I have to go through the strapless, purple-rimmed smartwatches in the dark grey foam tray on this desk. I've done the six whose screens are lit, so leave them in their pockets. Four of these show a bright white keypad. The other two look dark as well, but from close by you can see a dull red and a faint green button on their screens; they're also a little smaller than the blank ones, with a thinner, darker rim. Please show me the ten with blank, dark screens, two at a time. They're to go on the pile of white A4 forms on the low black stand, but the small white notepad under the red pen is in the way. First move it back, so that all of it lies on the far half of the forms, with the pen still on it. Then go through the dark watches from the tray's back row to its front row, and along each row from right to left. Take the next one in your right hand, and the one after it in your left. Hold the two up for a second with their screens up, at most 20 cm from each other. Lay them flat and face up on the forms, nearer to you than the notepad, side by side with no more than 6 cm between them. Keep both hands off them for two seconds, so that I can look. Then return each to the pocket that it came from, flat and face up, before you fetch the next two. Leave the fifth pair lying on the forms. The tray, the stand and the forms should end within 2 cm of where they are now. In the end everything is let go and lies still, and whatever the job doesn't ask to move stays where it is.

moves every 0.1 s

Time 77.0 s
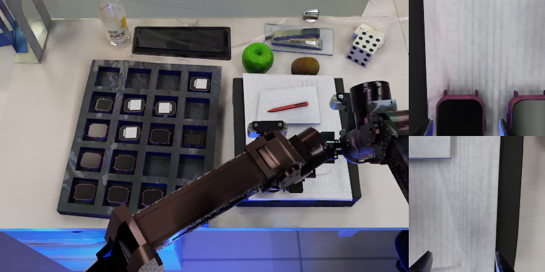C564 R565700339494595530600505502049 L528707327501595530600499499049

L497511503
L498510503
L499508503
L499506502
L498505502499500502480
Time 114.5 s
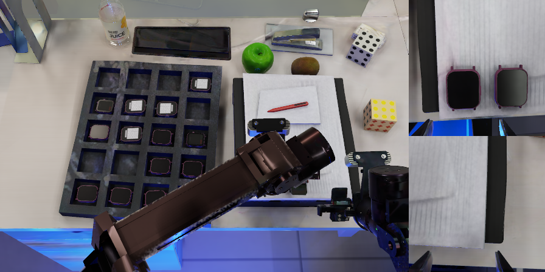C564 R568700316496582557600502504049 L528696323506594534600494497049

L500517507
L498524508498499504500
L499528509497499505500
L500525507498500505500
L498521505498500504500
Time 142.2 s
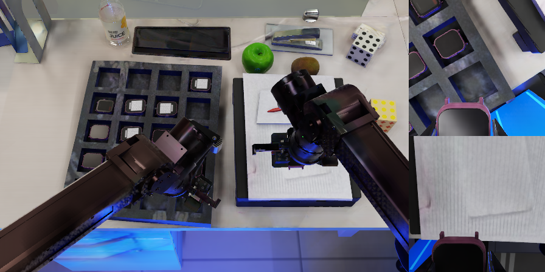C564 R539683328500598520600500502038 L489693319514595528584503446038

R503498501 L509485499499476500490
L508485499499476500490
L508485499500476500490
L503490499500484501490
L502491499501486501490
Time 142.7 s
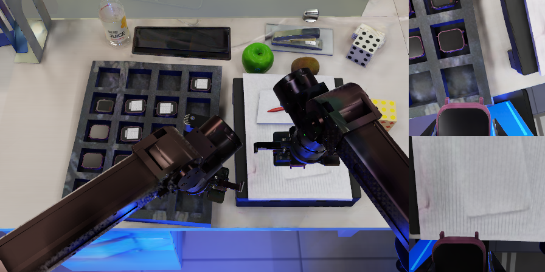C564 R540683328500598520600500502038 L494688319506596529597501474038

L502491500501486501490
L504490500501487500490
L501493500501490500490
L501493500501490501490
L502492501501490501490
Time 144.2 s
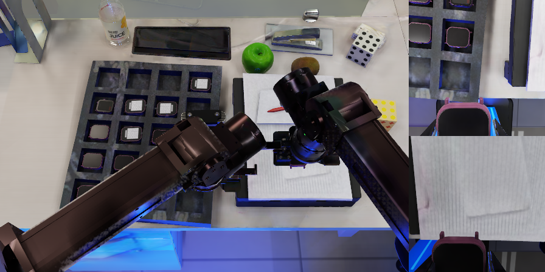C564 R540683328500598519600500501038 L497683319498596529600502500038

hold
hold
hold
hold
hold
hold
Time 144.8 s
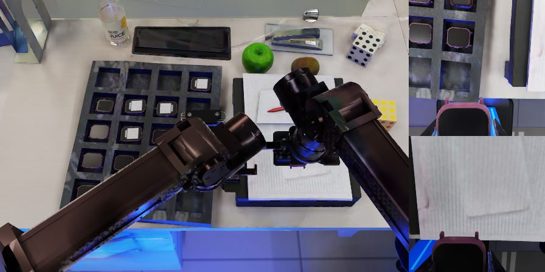C564 R540683328500598519600500501038 L497683319498595530600502500038

hold
hold
hold
hold
hold
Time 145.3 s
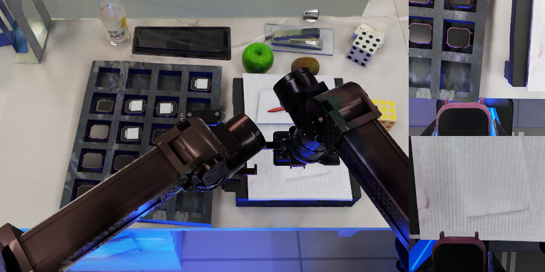C564 R540683328500598519600500501038 L497683319498595530600502500038

hold
hold
hold
R500509499
R500518499
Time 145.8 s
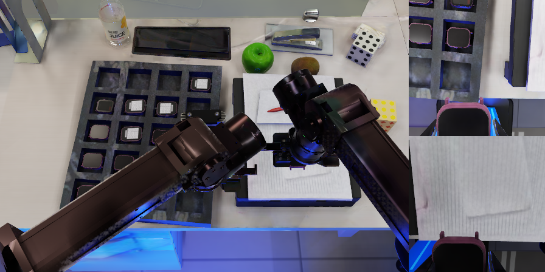C564 R540685328500598518600499501038 L497683319498595530600502500038

R500528499
R499532501
R498535501
R498535502
R498528503503500501490
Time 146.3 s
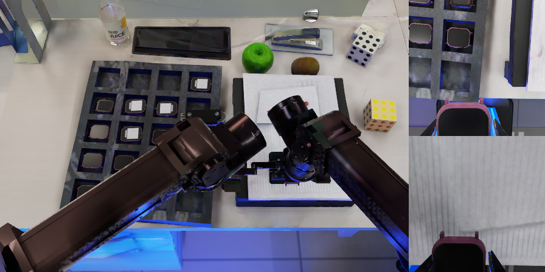C564 R540702326501599517600499502038 L497683319498595530600502500038

R498521504503500501490
R499515504
R499512502
R500508501501500500514
R500506501
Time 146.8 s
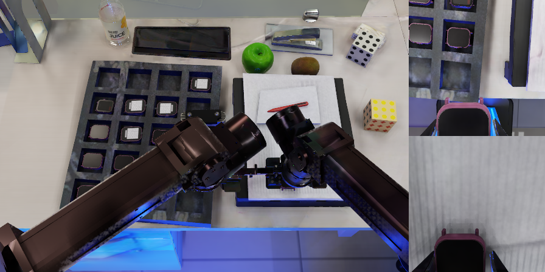C564 R540708327500598519600500502045 L497683319498595530600502500038

R500503501501500499507
R500502501
R501500501
R501499500
R501490500503501501500
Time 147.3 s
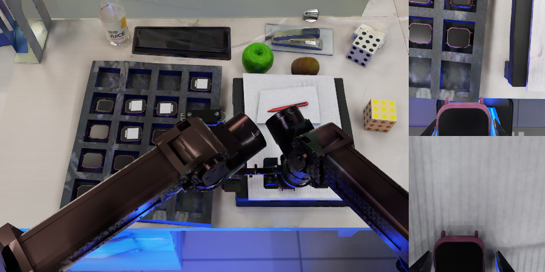C564 R540708327500598519600500502049 L497683319498595530600502500038

R501481500506501503500
R511478505507500503500 L506504502
R521481510506500502500 L513509504500500499490
R529490513503499501500 L522516506
R531496514502498501500 L528521508500500499490
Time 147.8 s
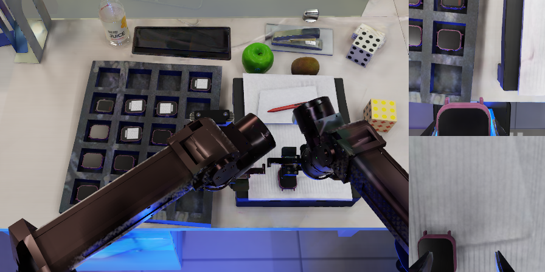C564 R548701331497596527600504500049 L503686320499595530600501500038

R527499513502498501500 L530522508
R522499512503497501500 L530521509501500498490
R516500510502497501500 L530520509
R514500508 L530520509
R511500507 L529522509501499499490
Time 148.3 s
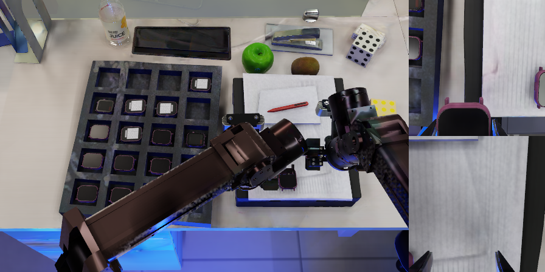C564 R559701335496596528600504501049 L517695324501595531600499500038

R510500507 L528522508
R508500506 L526523508
R507500505 L523524506
R505499505502499501500 L514522504
R505499505 L507520502498500503490
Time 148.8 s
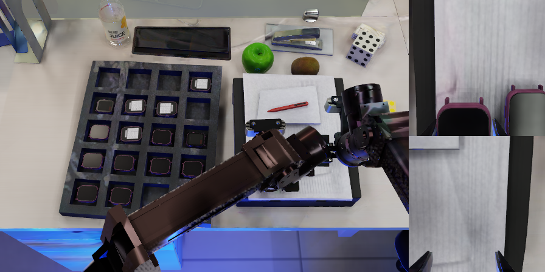C564 R563701337495596529600505501049 L527705327501595532600499500038

R504500505 L503514502
R504500504 L500514500498500503490
R504500504 L499510500498500502514
R504499504 L499509500
R502500503 L499506500499500501507
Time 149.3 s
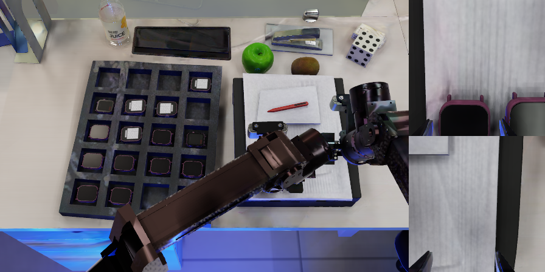C564 R565701338495596529600505501049 L528708327499595530600501500050

R499500502 L499505500
R498500502 L499504500
R499500502 L500502500
R499499502 L500493500501501498500
L499484499503501495500
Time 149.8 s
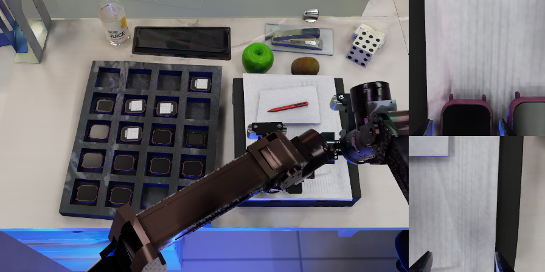C564 R565701339494595529600505501049 L527708327499595530600501500049

L501477497503502494500
L504475497503502495500
L502483494501502498500
L500488493
L499488495500501499500
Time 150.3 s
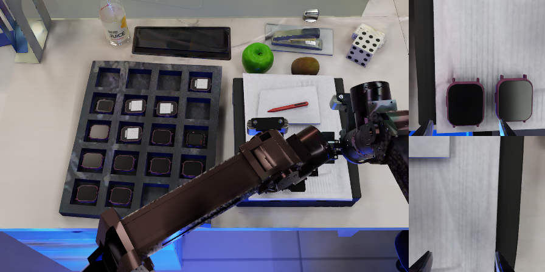C564 R565701339494595530600505502049 L528699325505594533600496499049

L499492497
L500494496
L500494495
L501493495500501499500
L500494495
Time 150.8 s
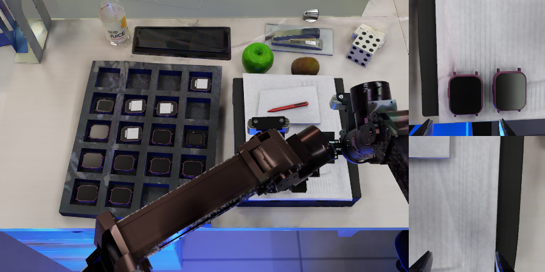C564 R565701339494595530600505502049 L528696324506594534600495498049

L500493495
L500495497
L500497498
hold
hold
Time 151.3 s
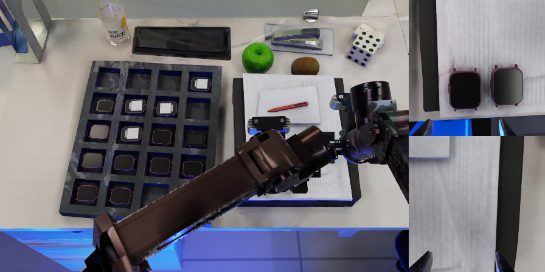C564 R565701339494595530600505502049 L528694323506594534600494498049

hold
hold
hold
hold
hold
hold
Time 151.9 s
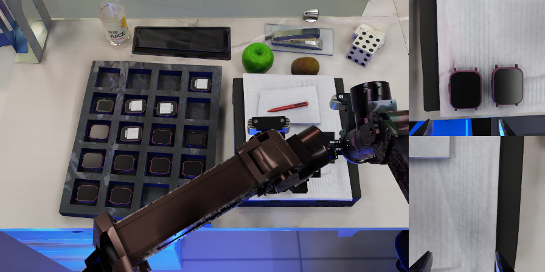C564 R565701339494595530600505502049 L528694323506594534600494498049

hold
hold
hold
hold
hold
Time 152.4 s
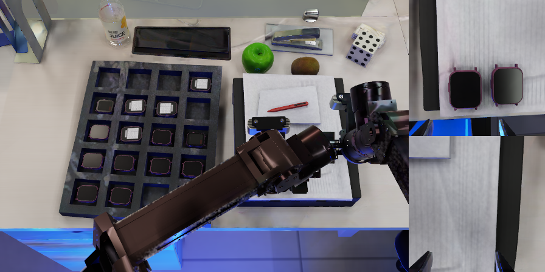C564 R565701339494595530600505502049 L528694323507594534600494498049

hold
hold
hold
hold
hold
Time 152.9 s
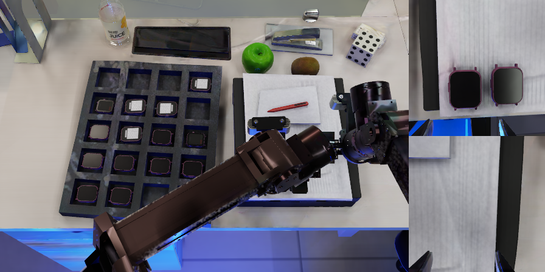C564 R565701339494595530600505502049 L528694323507594534600494498049

hold
hold
hold
hold
hold
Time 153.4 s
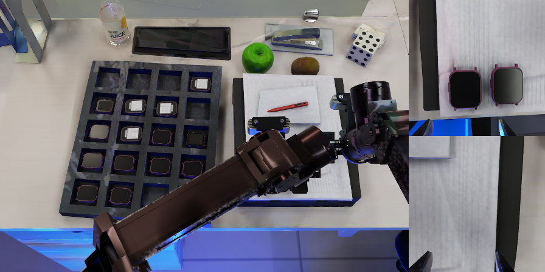C564 R565701339494595530600505502049 L528694323507594534600494498049

hold
L500504501500501500500
L501508502500501501500
L502514505499501502500
L501520507499500503500
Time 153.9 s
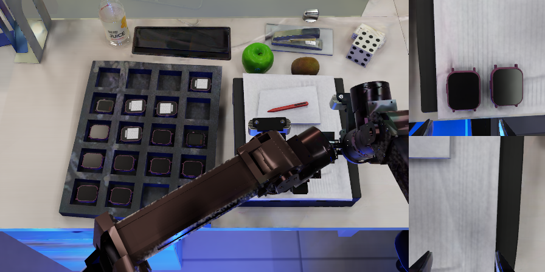C564 R565701339494595530600505502049 L528696323506594533600494497049

L500527508498500504500
L500529510498499504500
L500526509498499504500
L500522507498499503500
L500516506
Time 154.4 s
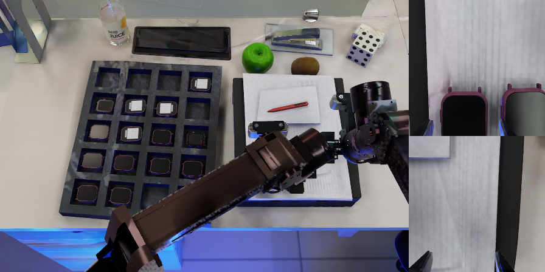C564 R565701339494595530600505502049 L528706326501595531600499499049

L500514505499500502500
L500511504
L499510503
L499507503
L500506503
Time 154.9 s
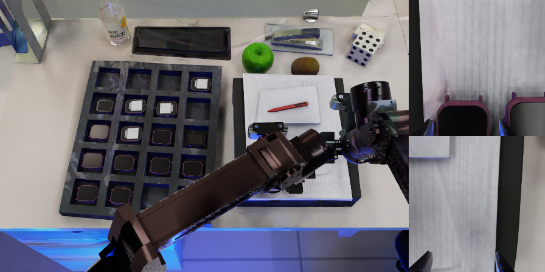C564 R565701339494595530600505502049 L528709327500595530600500499049

L500505502500500501480
L500505502500500501480
L499505502499500502490
L498506501499500502492
L498505501500500501492
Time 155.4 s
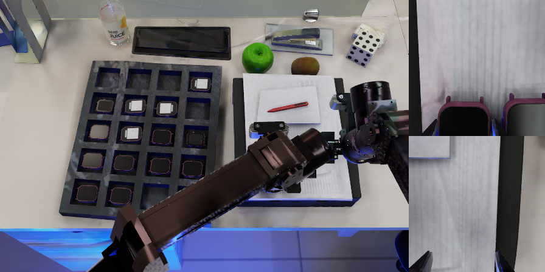C564 R565701339494595530600505502049 L529708327500595530600500499038

L499505501500500501492
L498497501500501500490
L497490500501501499490
L489485499501508499490
L480480499501515500490
